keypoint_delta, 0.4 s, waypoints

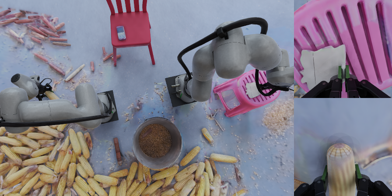R -824 1379 327, 9 99 -8, 65 0 76, 52. L 741 1061 283, 0 100 0, 100 0 6, 9. Camera 1388, 0 98 21, 100 0 0

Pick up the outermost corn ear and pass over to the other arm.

R523394527530500530475500471 L467391507491500499508499501
